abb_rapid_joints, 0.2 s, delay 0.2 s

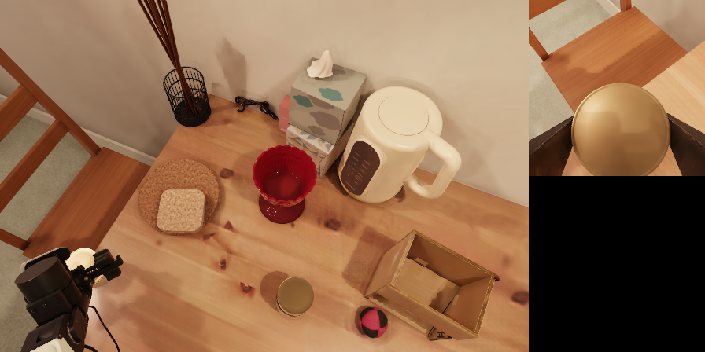R joints 50 115 72 -2 0 0, 325 397 70, 44 54 -72, 78 -63 0, 67. Camera 313 -6 784, 42 17 -89, 37 -93 -1
MoveAbsJ [50.5,115.5,71.6,-2.2,-0.2,-0.4], vmax, fine, tool0;
g_MoveTo 67.5;

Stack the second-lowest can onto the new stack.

MoveAbsJ [50.5,114.7,72.0,-2.6,-0.2,-0.5], vmax, fine, tool0;
g_MoveTo 53.2;
